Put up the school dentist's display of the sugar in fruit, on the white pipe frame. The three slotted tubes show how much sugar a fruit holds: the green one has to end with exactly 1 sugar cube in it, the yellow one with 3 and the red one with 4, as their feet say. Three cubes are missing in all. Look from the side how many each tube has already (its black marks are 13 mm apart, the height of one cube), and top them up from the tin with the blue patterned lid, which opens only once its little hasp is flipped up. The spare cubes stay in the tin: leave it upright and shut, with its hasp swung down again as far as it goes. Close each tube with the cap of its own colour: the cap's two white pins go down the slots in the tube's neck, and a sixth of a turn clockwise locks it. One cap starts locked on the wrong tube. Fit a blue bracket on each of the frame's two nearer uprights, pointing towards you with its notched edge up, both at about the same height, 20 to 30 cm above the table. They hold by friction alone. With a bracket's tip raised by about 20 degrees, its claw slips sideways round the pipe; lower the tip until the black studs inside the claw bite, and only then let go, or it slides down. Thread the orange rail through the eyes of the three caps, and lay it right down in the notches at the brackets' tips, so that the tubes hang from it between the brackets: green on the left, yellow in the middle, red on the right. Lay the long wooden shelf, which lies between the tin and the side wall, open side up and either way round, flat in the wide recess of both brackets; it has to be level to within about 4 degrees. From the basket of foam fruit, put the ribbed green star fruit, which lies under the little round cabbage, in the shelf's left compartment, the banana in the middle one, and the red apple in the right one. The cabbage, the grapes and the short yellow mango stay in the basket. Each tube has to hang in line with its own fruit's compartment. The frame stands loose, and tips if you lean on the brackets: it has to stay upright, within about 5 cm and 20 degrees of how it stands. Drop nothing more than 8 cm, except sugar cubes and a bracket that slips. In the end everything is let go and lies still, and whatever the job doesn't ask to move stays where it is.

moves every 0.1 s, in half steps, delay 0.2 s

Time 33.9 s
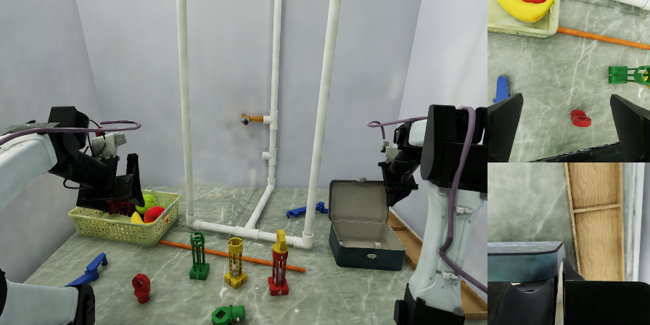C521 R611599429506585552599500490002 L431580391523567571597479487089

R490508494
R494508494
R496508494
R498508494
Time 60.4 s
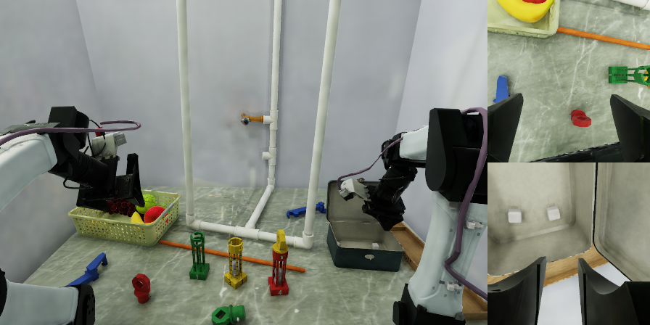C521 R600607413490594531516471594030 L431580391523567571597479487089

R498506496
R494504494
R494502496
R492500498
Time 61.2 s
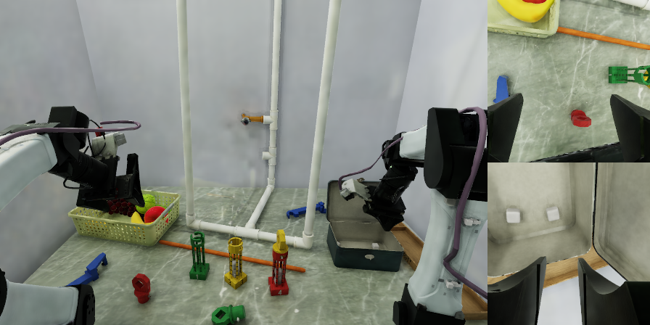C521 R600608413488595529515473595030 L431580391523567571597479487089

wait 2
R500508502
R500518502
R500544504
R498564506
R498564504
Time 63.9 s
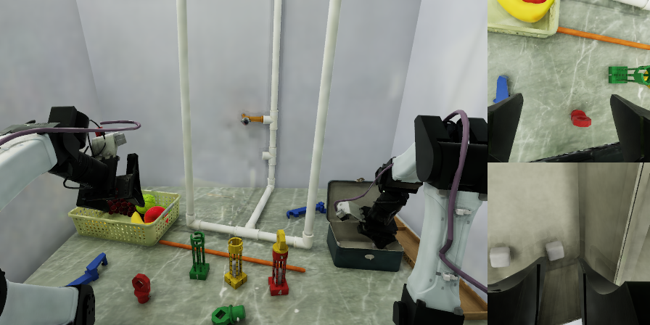C521 R600625416487595530515472595030 L431580391523567571597479487089

hold
hold
hold
hold
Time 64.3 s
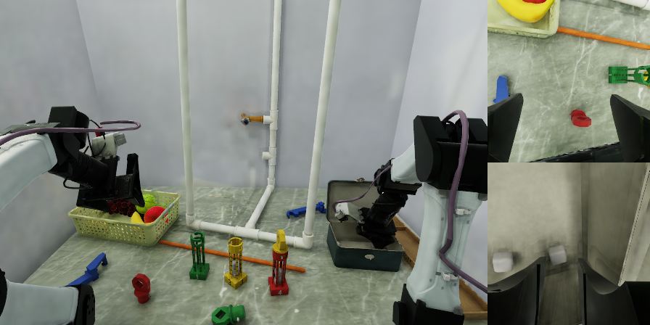C521 R599626416487595530516472595030 L431580391523567571597479487089

hold
R502502498498500498470
R502502498498500498470
R500500498498500498482
R500500498498500500486
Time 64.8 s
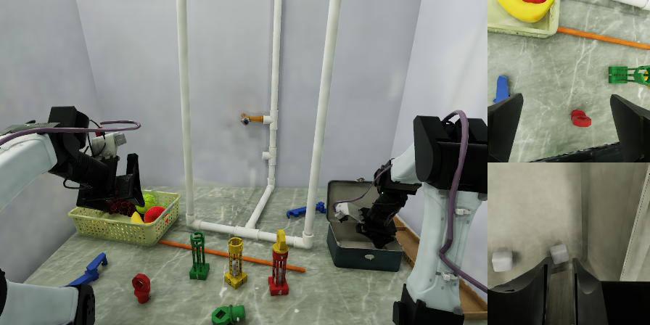C521 R599626416488595530516472595017 L431580391523567571597479487089

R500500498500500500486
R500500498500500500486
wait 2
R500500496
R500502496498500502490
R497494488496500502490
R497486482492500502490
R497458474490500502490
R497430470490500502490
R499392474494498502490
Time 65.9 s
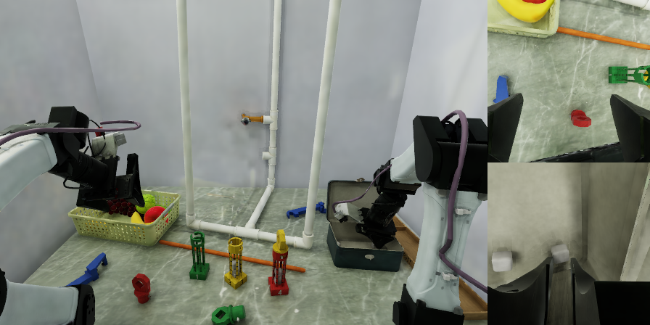C521 R599626415488595528515474595015 L431580391523567571597479487089

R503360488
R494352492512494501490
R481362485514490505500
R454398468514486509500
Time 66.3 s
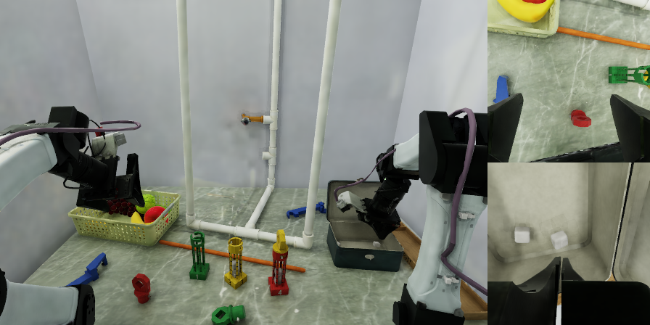C521 R598614412487596524516478596000 L431580391523567571597479487089

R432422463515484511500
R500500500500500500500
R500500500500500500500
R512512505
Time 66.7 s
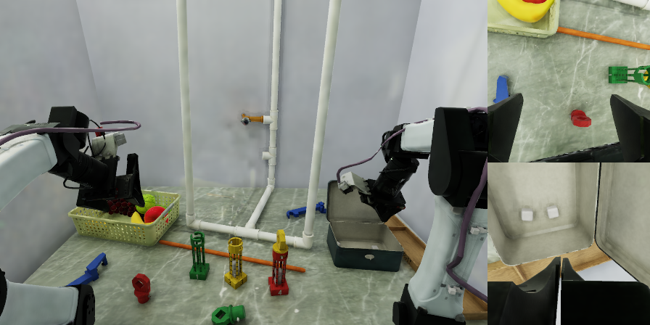C521 R593599409485594531511471595000 L431580391523567571597479487089

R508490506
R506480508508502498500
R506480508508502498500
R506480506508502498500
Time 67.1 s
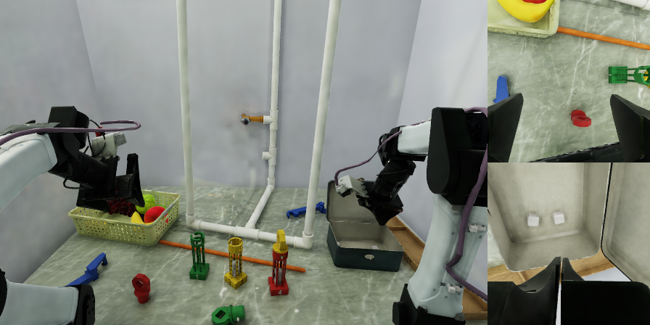C521 R595603409485595526512475596000 L431580391523567571597479487089

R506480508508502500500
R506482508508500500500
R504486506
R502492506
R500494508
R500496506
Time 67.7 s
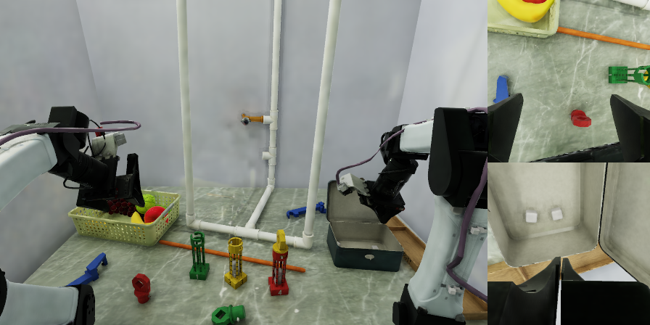C521 R595602409486595528513473595000 L431580391523567571597479487089

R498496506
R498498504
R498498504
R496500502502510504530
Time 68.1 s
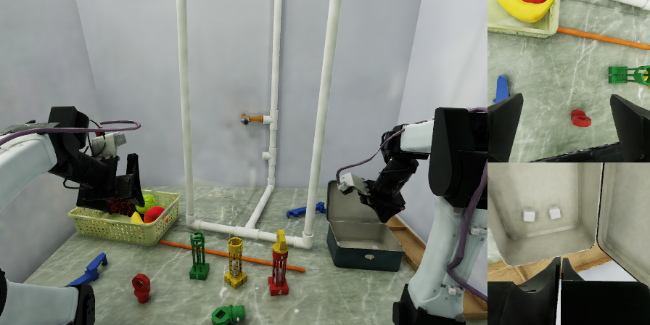C521 R596601409486595529513473595000 L431580391523567571597479487089

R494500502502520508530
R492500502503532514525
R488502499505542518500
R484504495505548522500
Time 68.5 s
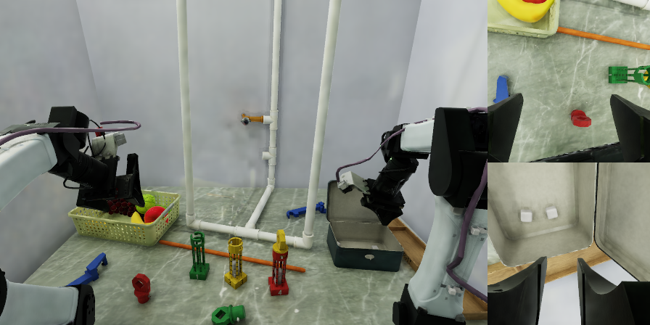C521 R596601410487594531517471594029 L431580391523567571597479487089

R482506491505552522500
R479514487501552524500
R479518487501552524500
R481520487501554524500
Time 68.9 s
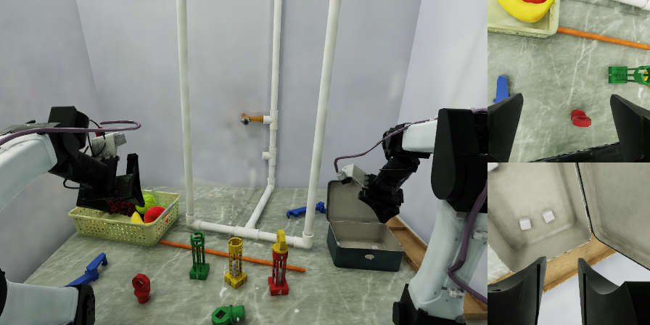C521 R595599410487591538538469587030 L431580391523567571597479487089

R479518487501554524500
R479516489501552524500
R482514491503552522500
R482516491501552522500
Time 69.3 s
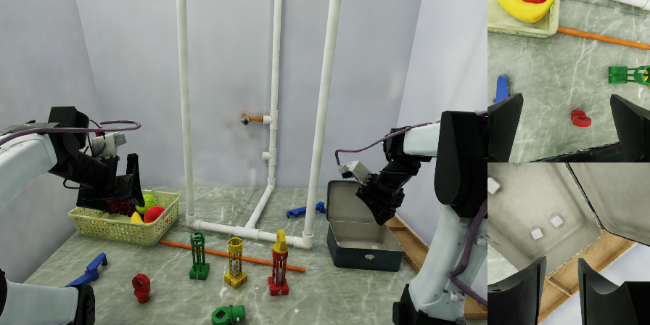C521 R594599409488589544564473572030 L431580391523567571597479487089

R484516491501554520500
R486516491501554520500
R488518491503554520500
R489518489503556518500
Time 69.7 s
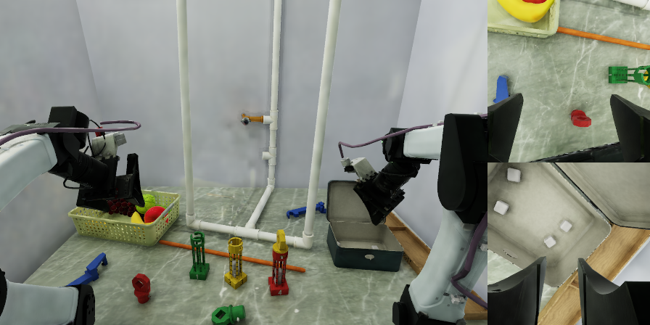C521 R592599408489587549581479555030 L431580391523567571597479487089

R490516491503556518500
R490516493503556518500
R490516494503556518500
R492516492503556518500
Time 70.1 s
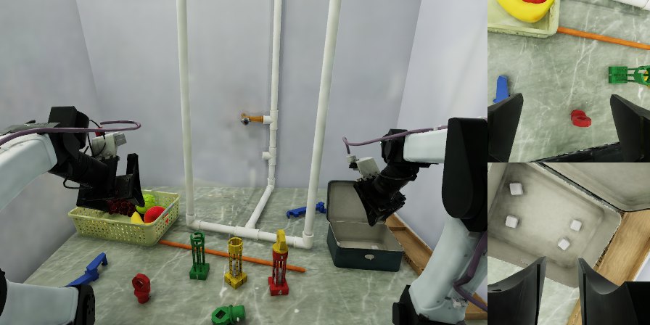C521 R590600407494585553593486533030 L431580391523567571597479487089

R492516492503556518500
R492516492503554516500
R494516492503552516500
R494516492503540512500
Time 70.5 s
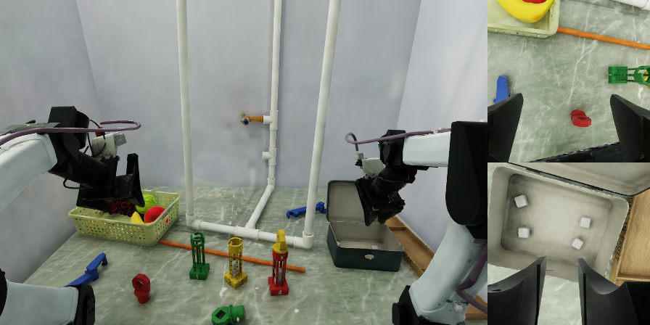C521 R588600406498583555599495510030 L431580391523567571597479487089

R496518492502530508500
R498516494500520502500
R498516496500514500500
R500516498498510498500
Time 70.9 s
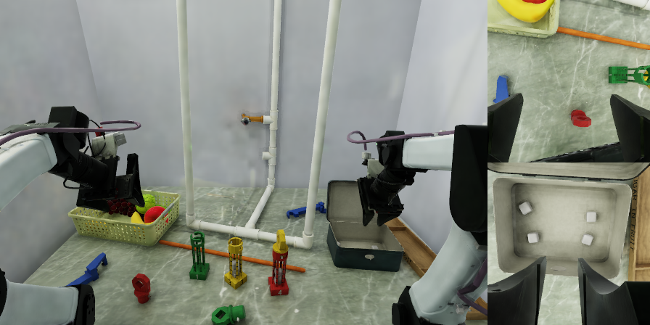C521 R587600405501582557600501495030 L431580391523567571597479487089

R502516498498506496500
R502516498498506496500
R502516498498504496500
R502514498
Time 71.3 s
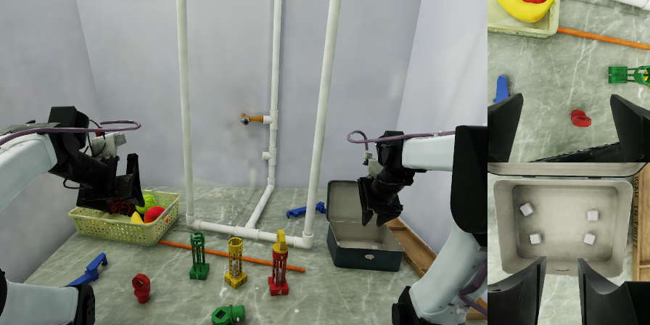C521 R587600405502582557600502493030 L431580391523567571597479487089

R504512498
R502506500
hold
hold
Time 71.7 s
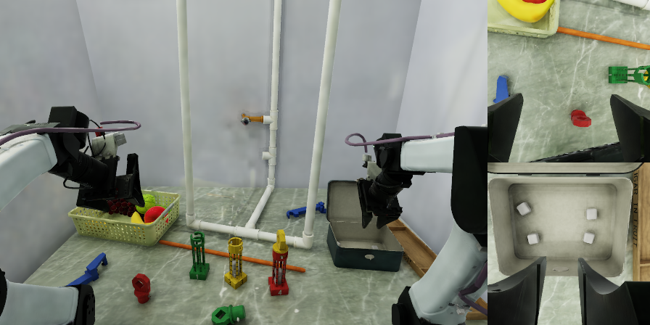C521 R587602405504583556600501492030 L431580391523567571597479487089

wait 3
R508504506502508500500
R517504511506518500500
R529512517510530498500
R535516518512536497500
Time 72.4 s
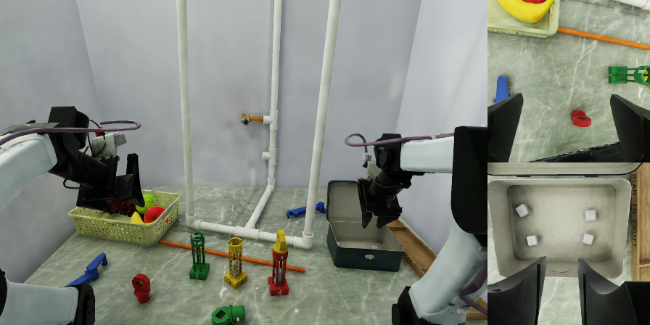C521 R588602405506582557599500489030 L431580391523567571597479487089

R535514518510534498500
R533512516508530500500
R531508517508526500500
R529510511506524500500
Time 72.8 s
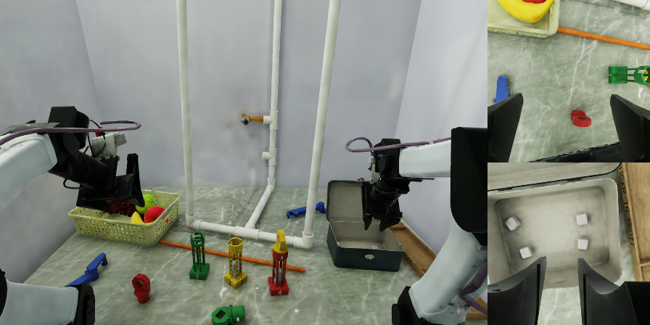C521 R591605407515580558597500476030 L431580391523567571597479487089

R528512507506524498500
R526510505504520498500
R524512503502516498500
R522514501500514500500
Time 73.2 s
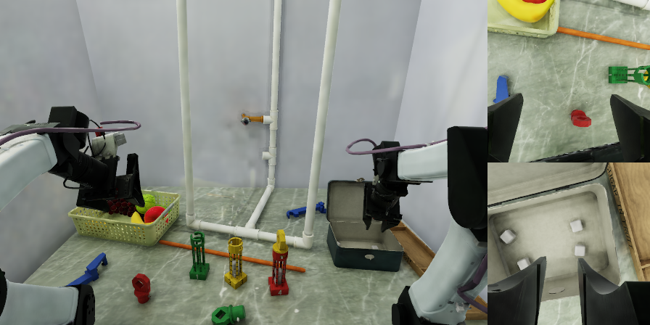C521 R593606408520578559594501467030 L431580391523567571597479487089

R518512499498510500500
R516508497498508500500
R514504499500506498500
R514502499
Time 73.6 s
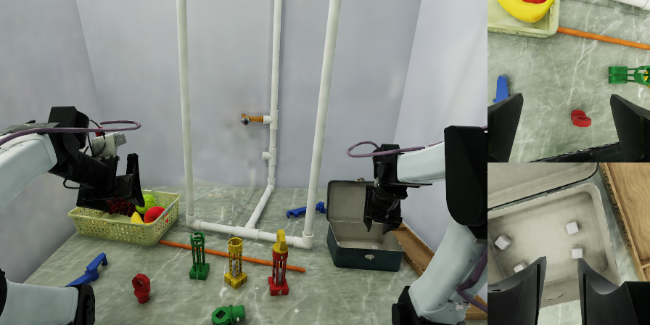C521 R594608408521579558593501464030 L431580391523567571597479487089

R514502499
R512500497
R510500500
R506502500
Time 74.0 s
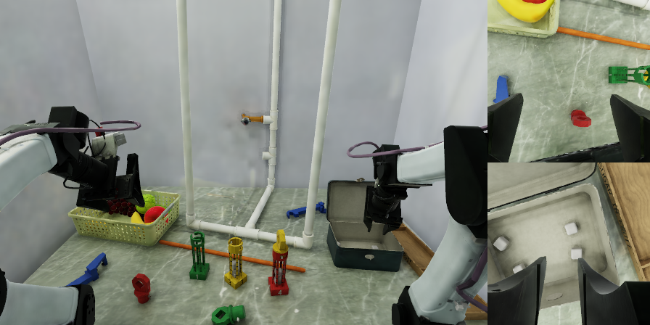C521 R595608408523578558593501463030 L431580391523567571597479487089

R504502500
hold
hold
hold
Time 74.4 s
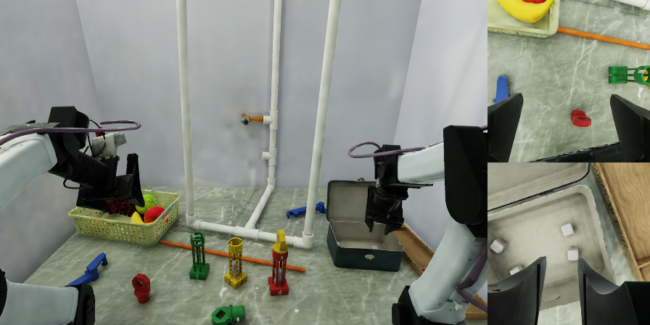C521 R596608408524578558592500462030 L431580391523567571597479487089

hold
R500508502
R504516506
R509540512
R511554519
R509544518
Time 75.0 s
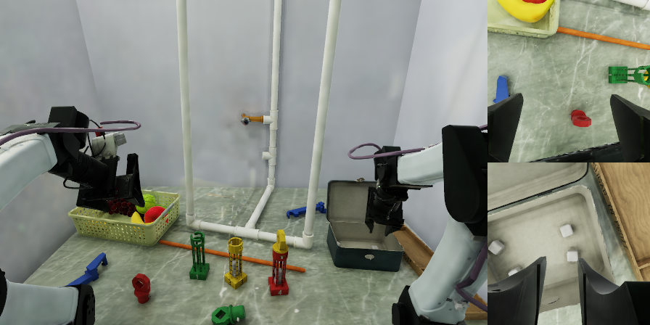C521 R596611409524579557592500461030 L431580391523567571597479487089

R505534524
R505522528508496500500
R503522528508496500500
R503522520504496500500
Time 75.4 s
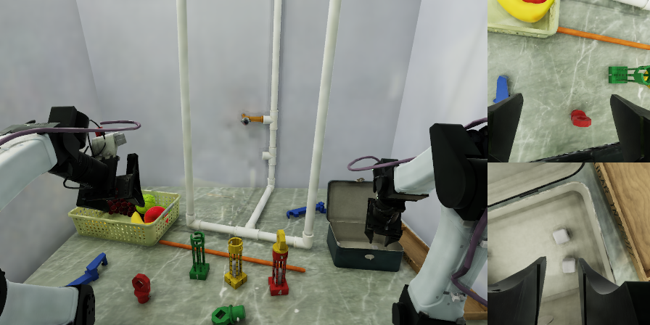C521 R598619410525580555591500460030 L431580391523567571597479487089

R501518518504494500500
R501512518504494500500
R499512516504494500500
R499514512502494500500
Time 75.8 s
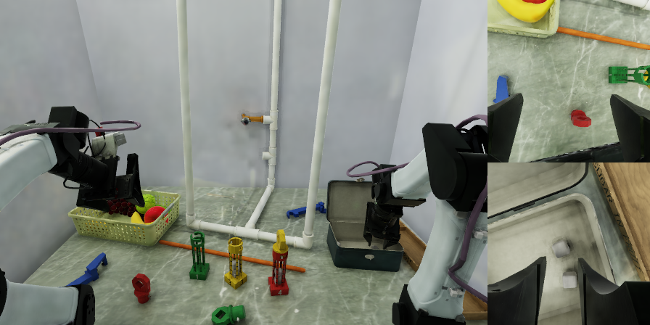C521 R599623412525579556591500459030 L431580391523567571597479487089

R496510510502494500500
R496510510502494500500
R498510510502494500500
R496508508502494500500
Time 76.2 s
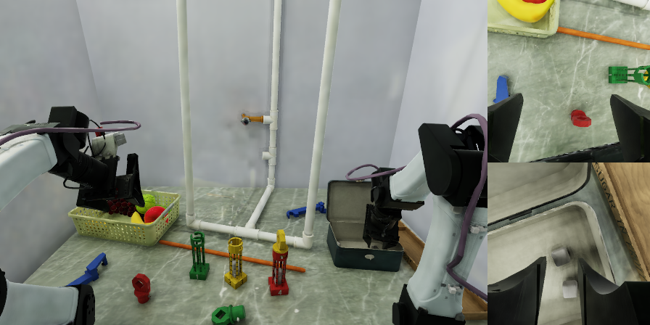C521 R599625413525579556591500459030 L431580391523567571597479487089

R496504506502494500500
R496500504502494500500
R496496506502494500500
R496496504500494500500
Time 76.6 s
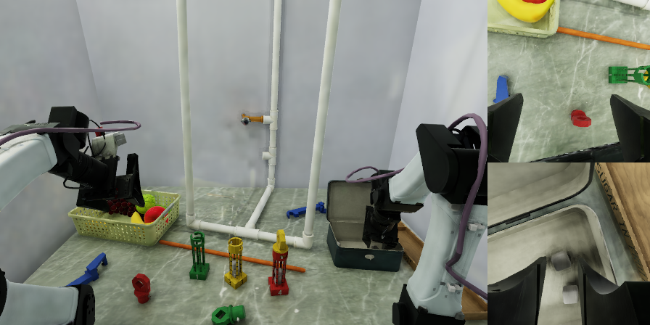C521 R599626414525579556591500459030 L431580391523567571597479487089

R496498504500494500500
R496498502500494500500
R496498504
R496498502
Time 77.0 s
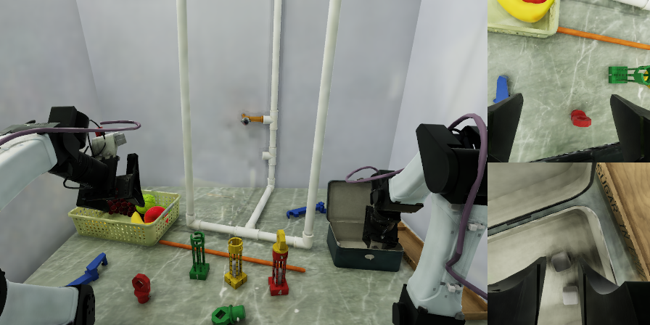C521 R599626414525578557592500460030 L431580391523567571597479487089

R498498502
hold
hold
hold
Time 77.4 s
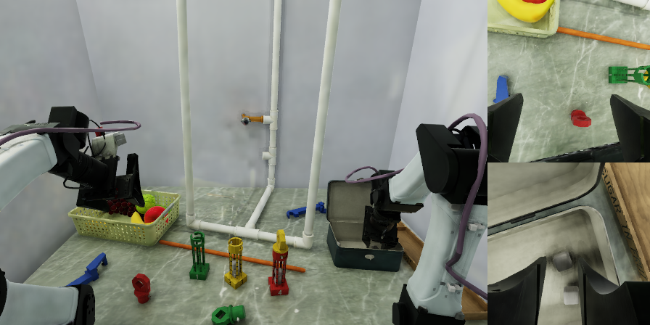C521 R599626414524579557592500462030 L431580391523567571597479487089

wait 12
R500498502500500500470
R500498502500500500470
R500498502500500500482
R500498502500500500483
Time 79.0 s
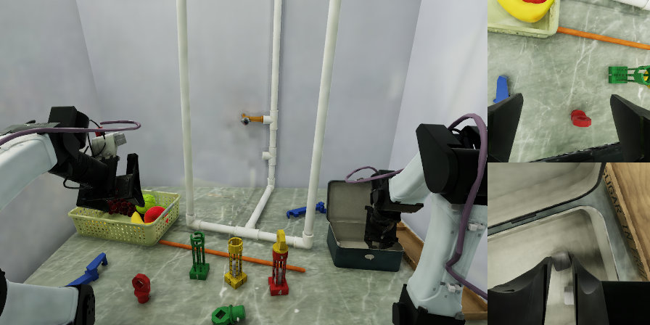C521 R599626414524579557592500462018 L431580391523567571597479487089

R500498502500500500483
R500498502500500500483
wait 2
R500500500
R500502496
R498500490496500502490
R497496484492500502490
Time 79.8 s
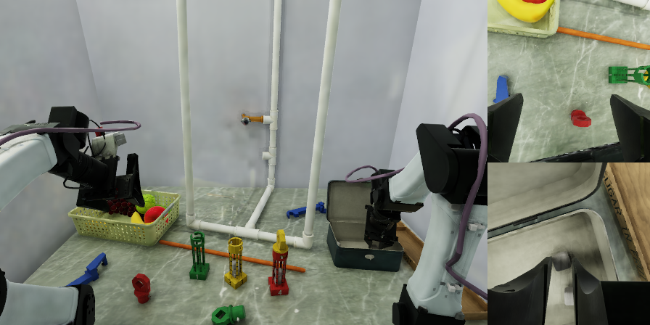C521 R599626414524578557592500462018 L431580391523567571597479487089

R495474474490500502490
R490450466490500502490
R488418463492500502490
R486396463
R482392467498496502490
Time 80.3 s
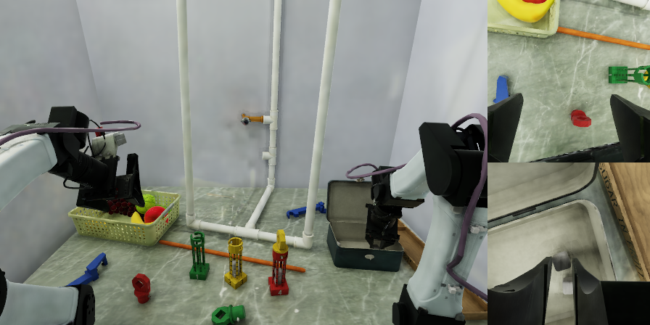C521 R598621412523580555592499462018 L431580391523567571597479487089

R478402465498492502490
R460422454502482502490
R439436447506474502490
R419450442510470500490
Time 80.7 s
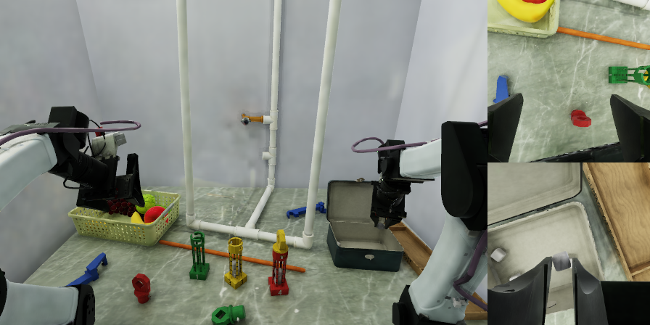C521 R598602410523577559593501462018 L431580391523567571597479487089

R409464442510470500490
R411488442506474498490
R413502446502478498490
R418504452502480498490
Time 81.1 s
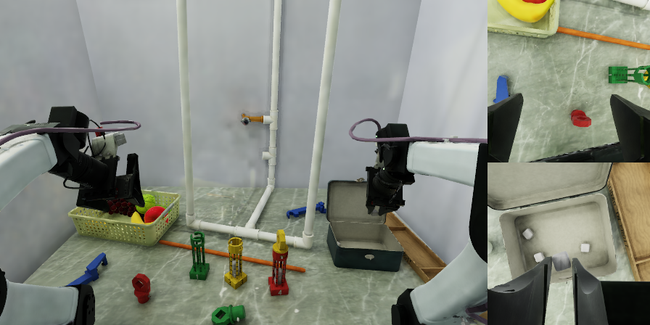C521 R585590405514569571597503478018 L431580391523567571597479487089

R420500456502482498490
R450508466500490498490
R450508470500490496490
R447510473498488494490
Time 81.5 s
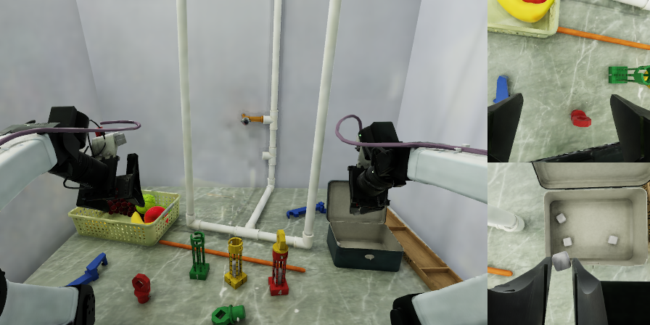C521 R570587400503565576600504493018 L431580391523567571597479487089

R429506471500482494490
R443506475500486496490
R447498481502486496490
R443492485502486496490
